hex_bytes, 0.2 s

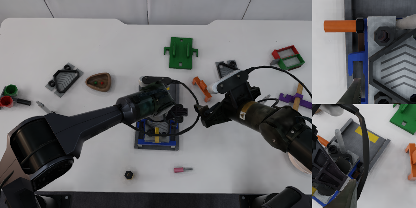R 155 615 270, -37 73 57, 85 2 53, 99. L 5 731 264, 0 98 18, 100 1 -3, 93. Camera 858, 0 92 38, 100 0 0

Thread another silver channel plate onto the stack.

8588BF8A17A278B8540027FF7F97747F580B80B0F3
